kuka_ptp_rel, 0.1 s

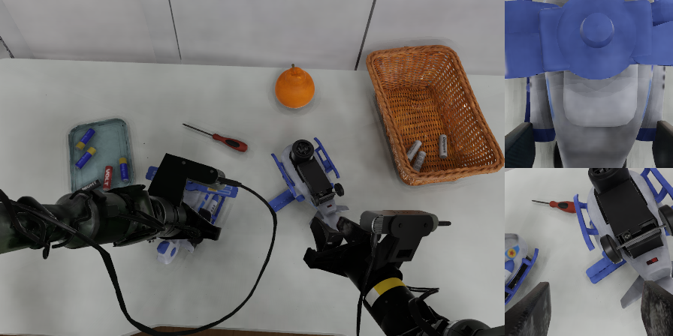R joints 50 99 -12 24 -57 27, 271 -100 133, 78 45 -44, 25 -86 -44, 45. L joints -36 101 -40 38 14 -54, 293 138 64, 35 -10 -93, -26 -97 0, 67. Camera 16 0 761, 48 4 -88, 7 -100 0

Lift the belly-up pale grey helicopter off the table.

R: PTP_REL {A1 -1.41, A2 1.06, A3 0.60, A4 -1.05, A5 -0.34, A6 -4.80}
R: GRIP(45.5)
L: PTP_REL {A1 -0.83, A2 -3.88, A3 -0.65, A4 -4.14, A5 4.16, A6 3.74}
L: GRIP(67.9)
